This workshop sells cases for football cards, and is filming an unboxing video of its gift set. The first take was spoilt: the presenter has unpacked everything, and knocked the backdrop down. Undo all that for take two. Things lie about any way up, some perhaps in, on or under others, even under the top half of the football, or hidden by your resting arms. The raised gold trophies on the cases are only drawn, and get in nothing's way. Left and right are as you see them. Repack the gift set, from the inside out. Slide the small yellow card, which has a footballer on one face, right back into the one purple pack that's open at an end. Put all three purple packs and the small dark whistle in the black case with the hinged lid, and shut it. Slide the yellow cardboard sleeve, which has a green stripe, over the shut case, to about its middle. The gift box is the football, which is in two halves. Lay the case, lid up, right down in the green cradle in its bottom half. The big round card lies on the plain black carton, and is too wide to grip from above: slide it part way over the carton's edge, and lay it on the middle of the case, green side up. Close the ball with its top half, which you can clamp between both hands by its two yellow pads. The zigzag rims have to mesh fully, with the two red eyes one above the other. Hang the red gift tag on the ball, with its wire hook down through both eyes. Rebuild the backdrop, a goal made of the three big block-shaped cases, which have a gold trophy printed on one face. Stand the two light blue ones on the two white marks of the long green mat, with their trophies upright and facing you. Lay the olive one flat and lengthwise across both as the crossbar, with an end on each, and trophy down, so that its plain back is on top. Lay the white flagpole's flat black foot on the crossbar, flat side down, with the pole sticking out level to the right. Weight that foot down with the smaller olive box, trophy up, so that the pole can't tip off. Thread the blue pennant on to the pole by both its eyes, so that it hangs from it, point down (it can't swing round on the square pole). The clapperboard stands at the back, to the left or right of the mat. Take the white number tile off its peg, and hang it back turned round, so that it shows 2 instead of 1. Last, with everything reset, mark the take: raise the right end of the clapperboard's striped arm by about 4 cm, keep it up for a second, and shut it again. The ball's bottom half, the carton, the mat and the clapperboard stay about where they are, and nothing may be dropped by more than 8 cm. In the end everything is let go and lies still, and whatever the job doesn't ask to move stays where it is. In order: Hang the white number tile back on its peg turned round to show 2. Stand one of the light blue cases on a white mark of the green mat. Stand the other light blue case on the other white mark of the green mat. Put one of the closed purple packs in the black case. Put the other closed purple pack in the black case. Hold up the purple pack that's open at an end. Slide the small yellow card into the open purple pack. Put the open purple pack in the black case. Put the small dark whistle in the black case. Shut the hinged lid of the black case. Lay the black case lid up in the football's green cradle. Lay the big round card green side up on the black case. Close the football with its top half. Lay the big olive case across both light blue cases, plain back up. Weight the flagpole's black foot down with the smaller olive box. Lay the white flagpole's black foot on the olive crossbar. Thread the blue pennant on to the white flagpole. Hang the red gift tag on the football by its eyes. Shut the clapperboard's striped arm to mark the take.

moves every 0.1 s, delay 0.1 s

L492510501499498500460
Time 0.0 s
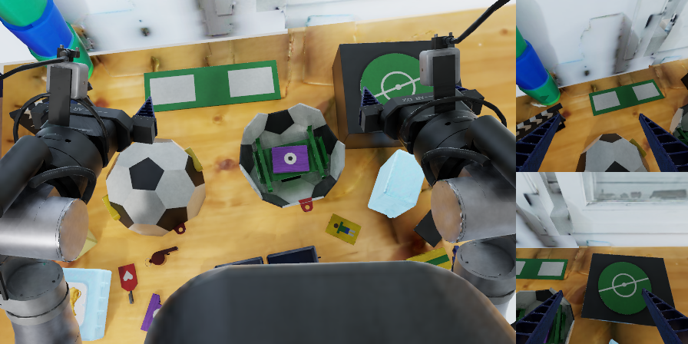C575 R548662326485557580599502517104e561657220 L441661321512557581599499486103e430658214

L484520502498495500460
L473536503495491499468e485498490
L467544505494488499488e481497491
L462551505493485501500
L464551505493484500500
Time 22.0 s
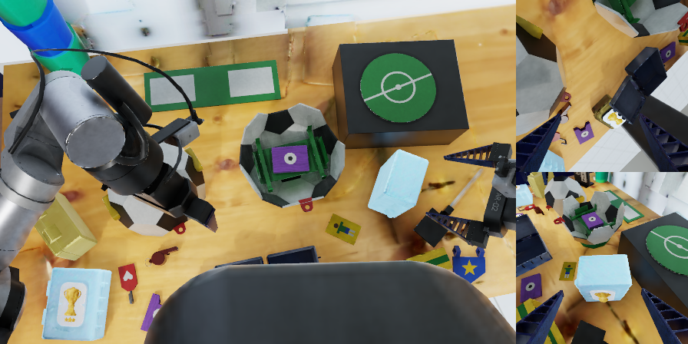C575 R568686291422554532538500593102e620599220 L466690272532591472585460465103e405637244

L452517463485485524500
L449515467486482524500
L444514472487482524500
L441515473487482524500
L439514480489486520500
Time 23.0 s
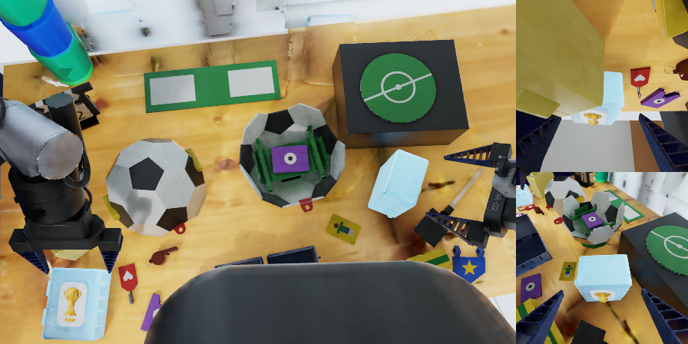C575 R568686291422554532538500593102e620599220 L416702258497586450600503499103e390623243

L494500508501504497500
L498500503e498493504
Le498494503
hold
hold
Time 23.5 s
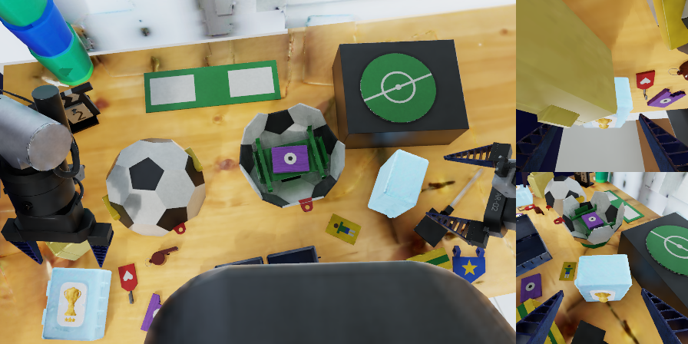C575 R568686291422554532538500593102e620600220 L415703260498587451600500495103e389620244

hold
R494505503 L501505495
R488509506 L502511490
R483511508 L501515487
R482511507501499501500 L500517488e499497500
R482511507 L501514490e499495503
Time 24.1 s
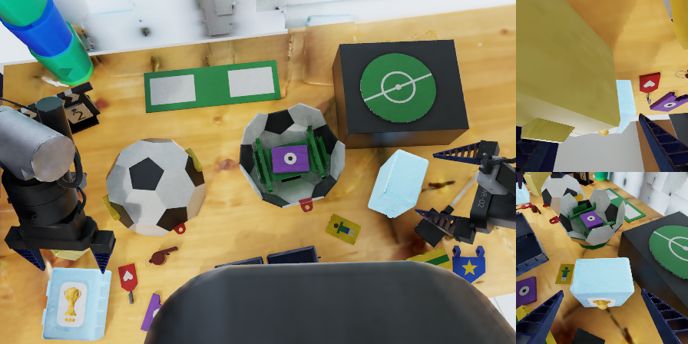C575 R562690293422554531537500593102e619604222 L415708256498587451600500496103e389621242

R483512508 L498509493
R487509507 L500505498
R489507505500499500500 L500502499
R495504503500500500460 L501501499499499500460
R498501502500500500460 L501500499499500500460e500496503
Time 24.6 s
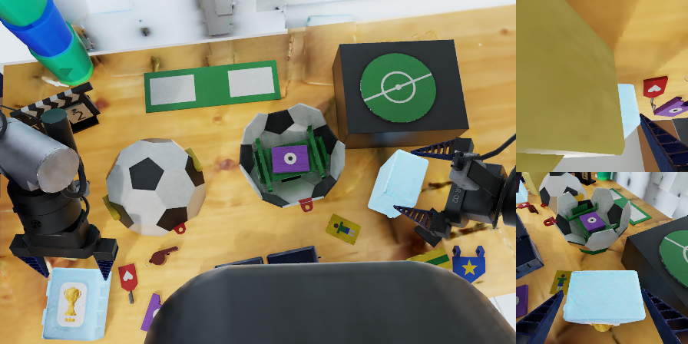C575 R556694296422554530536499593090e617609224 L415710254498587450600500496090e389620243

R500501501499500500460 L501500500500500500460e500496503
R500501501499500500460 L500500500500500500460
R500501500500500500460 L500500500500500500460
R500501500500501500460 L500500500500500500460
hold
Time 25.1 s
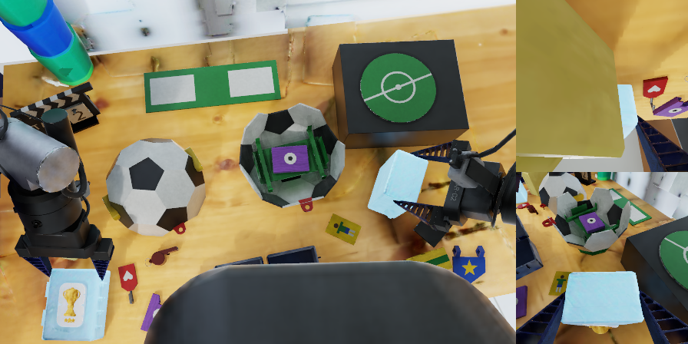C575 R556694296422554530536500593087e617609225 L415711254498587450600500496087e389619243

hold
hold
hold
R499487501
R498472502500500501490
R490453508499501506490
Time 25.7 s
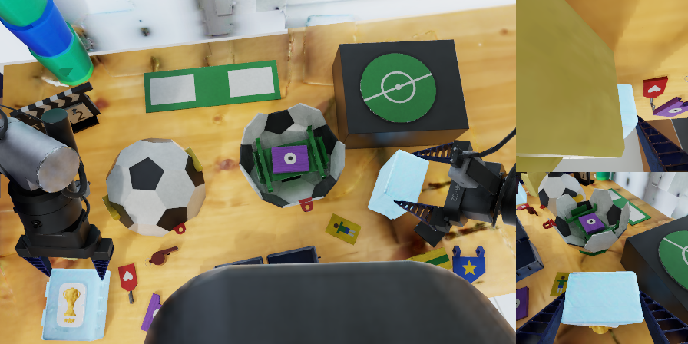C575 R556689296422554531537500593087e618606224 L415711254498587450600500496087e389619243

R482443513498503510490
R475441521500506512490
R472445525500508513490
R466459534503513515490
R461470543507518516490
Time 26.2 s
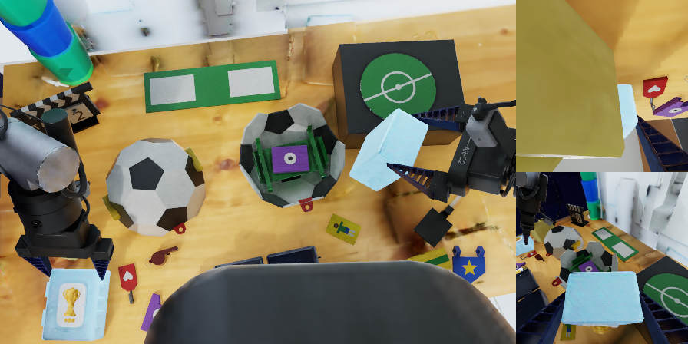C575 R545663309418537543549509586087e618603225 L415711254498587450600500496087e389619243

R455485546508521516490
R455495547508523514490
R452505545505524508490
R450510542502524502490
R448515537497522496490
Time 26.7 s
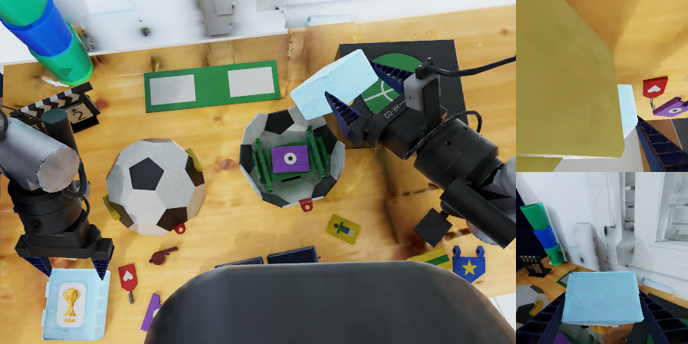C575 R524664334441519579581512558087e604627231 L415711254498587450600500496087e389619243

R446520534492521494490
R446523533489519491490e430530555
R447526532486518489490e415523552
R454524530486516490490
R460522527488514491490
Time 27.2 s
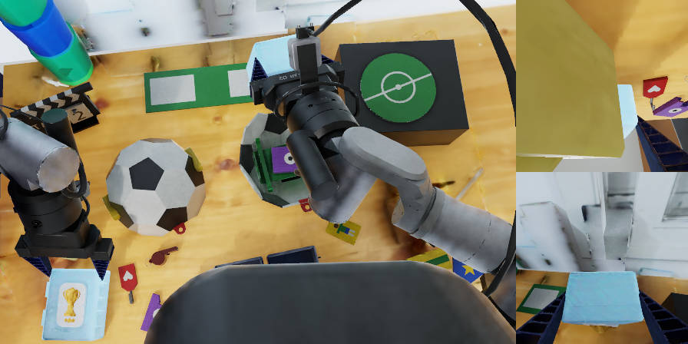C575 R499678350477544587597506523087e573641253 L415711254498587450600500496087e389619243

R473523521491511493490
R480522515493508495490
R492520509497504497490
R497515504
R501508502e499496504
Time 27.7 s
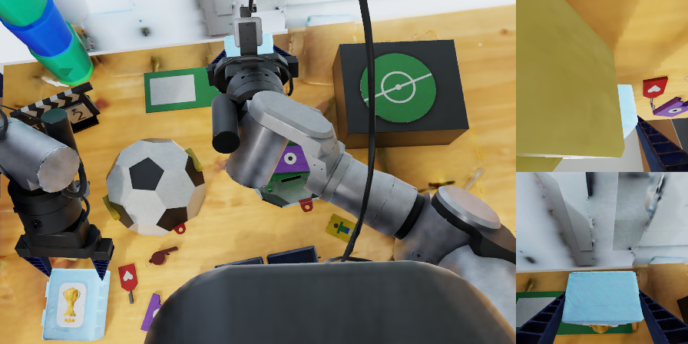C575 R491689356491554584599500511087e550639262 L415711254498587450600500496087e389619243

R498502500e500496505
R498496502
R500497502
R500498502
R500498502
R500497502
R499497502
R500498502
R499497502
R499497502
R499497502
R499497502
R499497502
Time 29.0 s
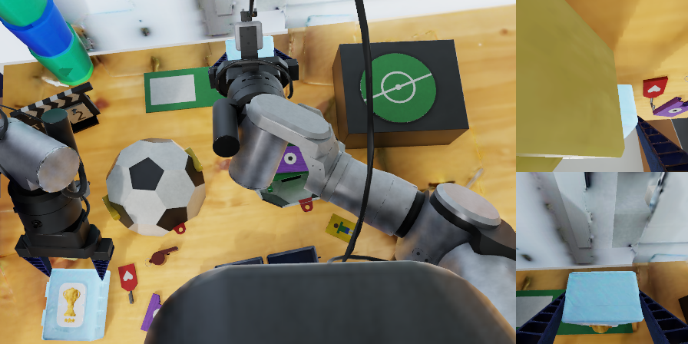C575 R491690356491554584599500511087e550639262 L415711254498587450600500496087e389619243

hold
hold
hold
R500503500
R499505500499500500490
R499507499
